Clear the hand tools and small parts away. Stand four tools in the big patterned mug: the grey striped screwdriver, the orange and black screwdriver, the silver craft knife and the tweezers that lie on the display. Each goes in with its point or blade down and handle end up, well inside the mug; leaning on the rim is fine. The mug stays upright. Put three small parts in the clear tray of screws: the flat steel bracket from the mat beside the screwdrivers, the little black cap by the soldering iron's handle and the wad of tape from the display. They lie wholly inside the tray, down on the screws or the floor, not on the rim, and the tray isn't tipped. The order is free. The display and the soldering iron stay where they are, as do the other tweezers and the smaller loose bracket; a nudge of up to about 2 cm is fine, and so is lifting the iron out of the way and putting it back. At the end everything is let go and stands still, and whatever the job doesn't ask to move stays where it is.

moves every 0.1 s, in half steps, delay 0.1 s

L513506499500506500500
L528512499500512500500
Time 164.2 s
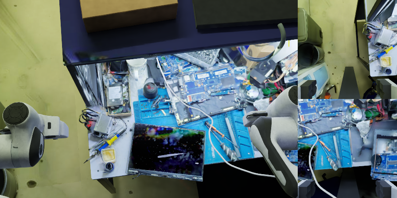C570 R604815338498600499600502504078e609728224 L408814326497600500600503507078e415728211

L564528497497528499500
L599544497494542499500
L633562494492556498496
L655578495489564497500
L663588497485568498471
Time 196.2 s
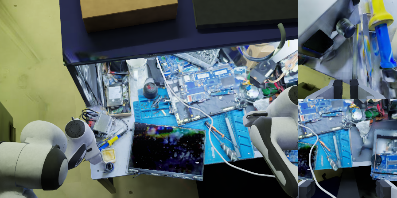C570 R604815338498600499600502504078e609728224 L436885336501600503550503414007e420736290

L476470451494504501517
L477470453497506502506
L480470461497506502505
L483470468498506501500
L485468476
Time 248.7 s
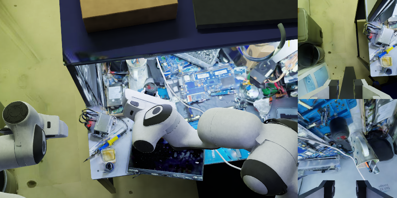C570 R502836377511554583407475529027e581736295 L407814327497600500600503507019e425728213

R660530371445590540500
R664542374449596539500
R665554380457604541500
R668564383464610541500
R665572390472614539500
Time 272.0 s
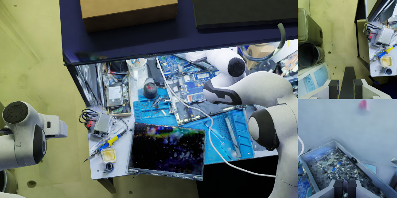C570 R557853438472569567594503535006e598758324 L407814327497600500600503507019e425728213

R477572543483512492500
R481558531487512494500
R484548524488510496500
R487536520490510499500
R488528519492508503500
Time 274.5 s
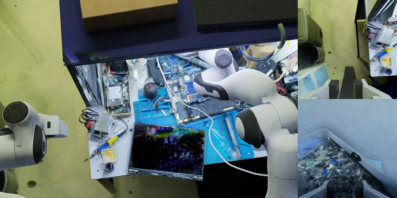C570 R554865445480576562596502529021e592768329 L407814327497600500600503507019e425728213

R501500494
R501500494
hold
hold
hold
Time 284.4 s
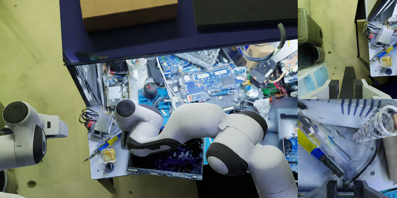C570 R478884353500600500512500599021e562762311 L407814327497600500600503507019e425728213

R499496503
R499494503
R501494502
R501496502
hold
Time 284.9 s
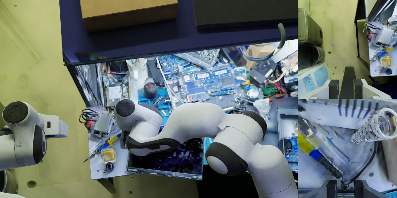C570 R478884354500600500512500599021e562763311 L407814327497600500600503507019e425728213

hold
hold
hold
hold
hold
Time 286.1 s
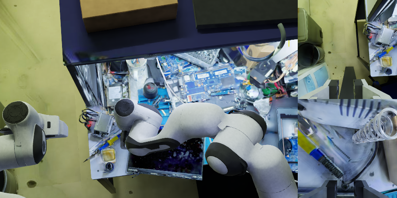C570 R478885354501600500512500599021e562763311 L407814327497600500600503507019e425728213

R501514502
R501512502
R500510504
R500508504
R499506506
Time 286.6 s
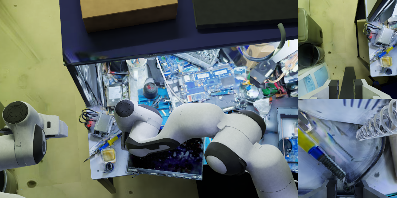C570 R479887353501600499512501599021e562764312 L407814327497600500600503507019e425728213

R499506506
R499504506
R499504506
R499504506
R499504506
R500504504
hold
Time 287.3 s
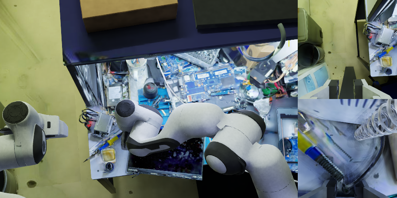C570 R479887353500600499512501599021e562764312 L407814327497600500600503507019e425728213

hold
R500500500501498502495
R500500500501498502495
R500500500501498502495
R502500499502500499495
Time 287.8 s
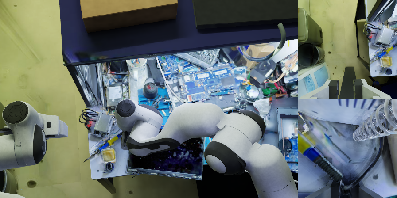C570 R478887354500600500512500599013e562764312 L407814327497600500600503507019e425728213

R502500499502500499495
R503500498502500499495
R501500497502500499495
R501500497502500499495
R501500497502500499508
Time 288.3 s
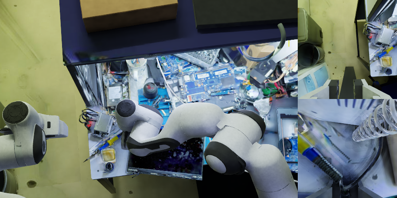C570 R478887354499600500512500599010e562764312 L407814327497600500600503507019e425728213

hold
hold
hold
hold
hold
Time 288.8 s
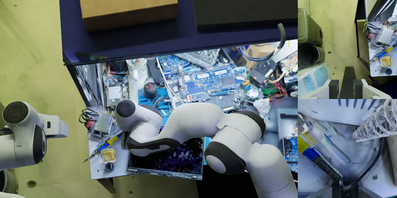C570 R478887354500600500511500599010e562764312 L407814327497600500600503507019e425728213

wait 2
R502496496
R504494495
R506478494
R507462493
R514428496504502502500
R520394497507504503500
R544362506515512509500
R570344513521522515500
R607352527523532521500
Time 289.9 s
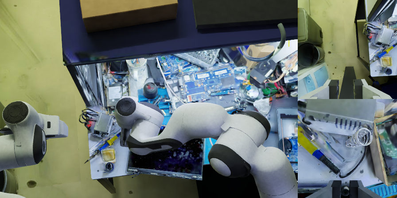C570 R478876357496600506513495599010e565757309 L407814327497600500600503507019e425728213

R640368539523540521500
R665396552521546522500
R674420559517550523500
R672440564513552525500
R667454567510554524500
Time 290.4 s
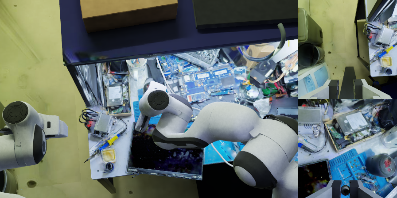C570 R499855369484596523539484591010e579740300 L407814327497600500600503507019e425728213

R661466576509556525500
R655474582508556528500
R647480592507556531500
R642486598507556531500
R632492609509554532500
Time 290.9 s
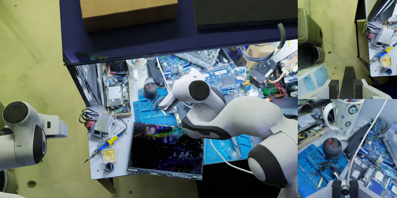C570 R528850388478590538568487572010e589736300 L407814327497600500600503507019e425728213

R618502617510554534500
R599512627513548536500
R583518639515546535500
R560522644517538534500
R543522648517534532500
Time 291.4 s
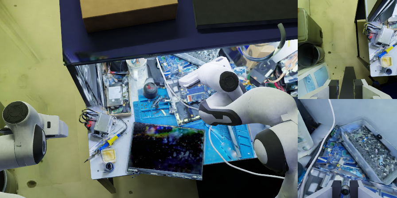C570 R549849409474581553588496548010e595741308 L407814327497600500600503507019e425728213

R524520641517526527500
R511518635517520523500
R498514621514514519500
R493512613512512516500
R489520599506510510500
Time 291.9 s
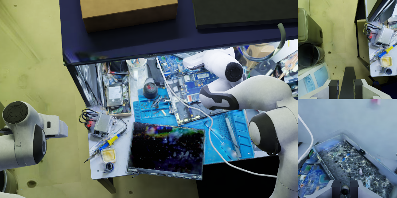C570 R553852431472571564592503538010e597754321 L407814327497600500600503507019e425728213

R488528590503510508500
R490542575495510503500
R490552563490510499500
R492550547485510495500
R495546536482510495500
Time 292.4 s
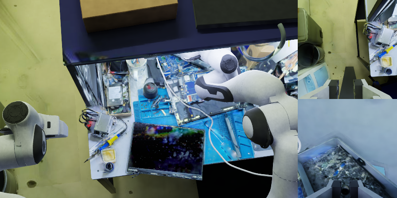C570 R551859442473571565593503536010e595765327 L407814327497600500600503507019e425728213

R500532526485510495500
R501520521488510496500
R506508517492508498500
R505502516494508501500
R507498515495508503500
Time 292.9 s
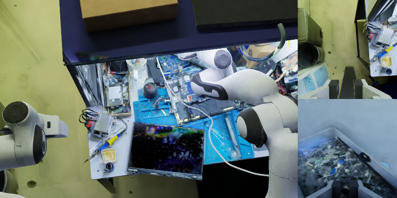C570 R550865444476576561594502534010e593769329 L407814327497600500600503507019e425728213

R507498515497508502500
R507498512495508503514
R507498512495508503514
R505498511497506502509
R501498509
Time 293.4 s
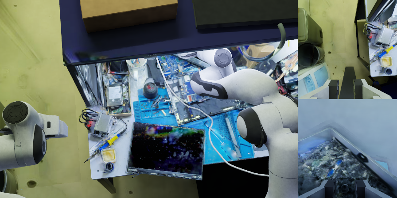C570 R551865445478576560595503532025e593769329 L407814327497600500600503507019e425728213

R498500504
hold
hold
hold
hold
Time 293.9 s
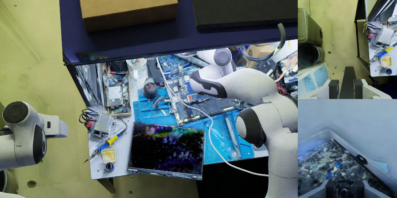C570 R551865446478577560595504531023e592770329 L407814327497600500600503507019e425728213

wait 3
R503488498506496499500
R502478496511494498500
R510452478517492501500
R519430455522490501500
R537430408511492498500
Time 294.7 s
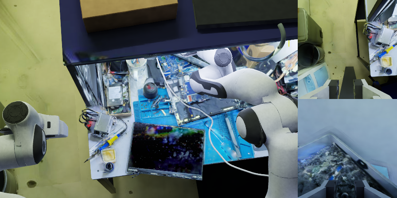C570 R550862447476573564594502533023e593768328 L407814327497600500600503507019e425728213

R553436363496494493500
R566446326480496487500
R574450302471496483500
R579448287468498480500
R580446282466498479500
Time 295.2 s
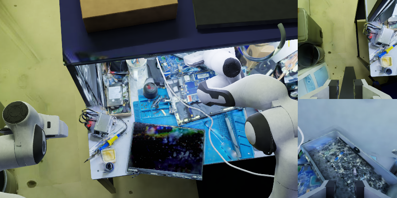C570 R557854430478576561594500534023e595752319 L407814327497600500600503507019e425728213

R577438284470498479500
R574432291473498479500
R568424304478498481500
R562418317484498482500
R552428349489498483500
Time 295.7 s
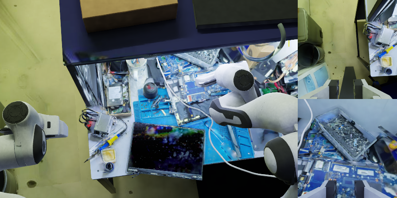C570 R568844400487587547594496534023e600732296 L407814327497600500600503507019e425728213

R543442376494498487500
R533466413496498490500
R524488440497500495500
R519502459
R516508469
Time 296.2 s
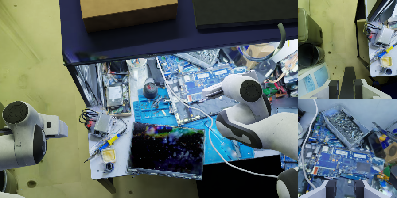C570 R572834385491589545593492535023e602724277 L407814327497600500600503507019e425728213

R515508472
R514506473
R513504475
R510498482
R504494488
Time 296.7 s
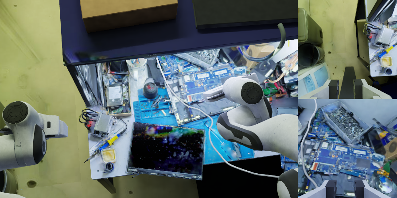C570 R573836383492590543593492535023e602724276 L407814327497600500600503507019e425728213

R501492494
R499496498
hold
R499502503
R498504504
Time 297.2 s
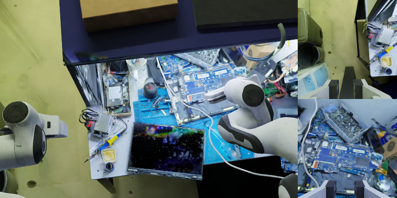C570 R574834381492590544593491535023e603723274 L407814327497600500600503507019e425728213

R498504504
R498504504
R498504504
R498504504
R498504504
R498504504
R498504504
R498504504
R498504504
R498502504
R499500506
R499500506
R499498506
R499498506
R498498504
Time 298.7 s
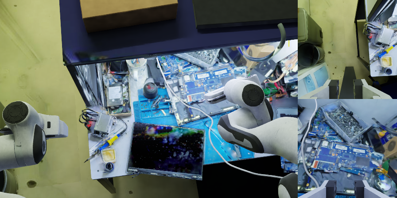C570 R574835381492590543593491535023e603723274 L407814327497600500600503507019e425728213

hold
hold
hold
hold
hold
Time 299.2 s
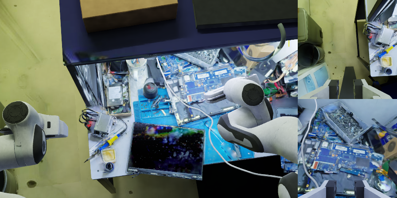C570 R574835382492590544593491535023e603723274 L407814327497600500600503507019e425728213

hold
hold
hold
hold
hold
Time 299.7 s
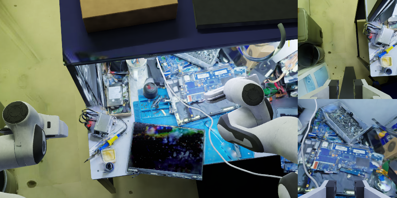C570 R574835382492590544593491535023e603723274 L407814327497600500600503507019e425728213

hold
hold
hold
hold
hold
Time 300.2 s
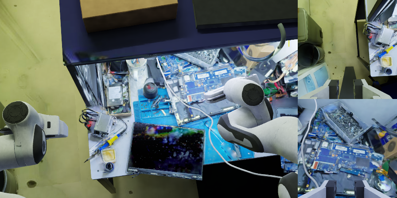C570 R574835382492590544593491535023e603723274 L407814327497600500600503507019e425728213

done
